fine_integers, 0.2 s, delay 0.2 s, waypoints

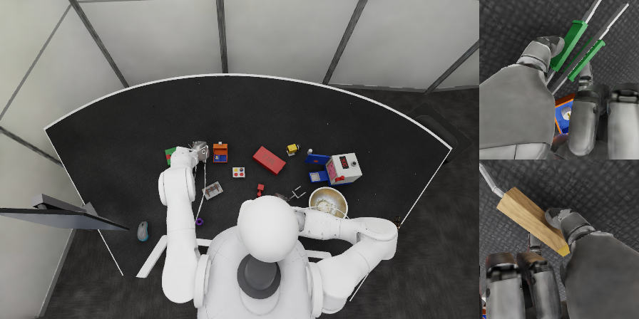R 329 -128 28, 27 -35 -90, -79 -61 0, 19, tips -49 -83 194, -47 -110 194, -28 -79 95, -8 -80 88, 11 -86 81. L 599 317 41, 46 40 -80, 65 -76 0, 28, tips -49 81 190, -49 120 192, -26 85 90, -5 87 85, 13 92 75. Camera 33 53 1293, 40 2 -92, 6 -100 0
32950,-12779,2804,25840,-12694,6035,1861,-4903,-8314,19396,-4732,-10951,19429,-2807,-7878,9469,-759,-8047,8843,1128,-8639,8091,59879,31672,4119,-26082,-9666,-8799,2811,-4869,8077,19012,-4866,11953,19156,-2645,8464,9041,-499,8715,8463,1273,9213,7507

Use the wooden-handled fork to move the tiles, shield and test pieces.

32984,-12765,4045,25854,-12737,6027,566,-4903,-8313,19397,-4732,-10952,19430,-2814,-7889,9456,-759,-8047,8843,1128,-8639,8091,59860,31695,4111,-26060,-9699,-8858,2771,-4870,8076,19013,-4869,11961,19158,-2645,8464,9041,-498,8714,8464,1270,9217,7502
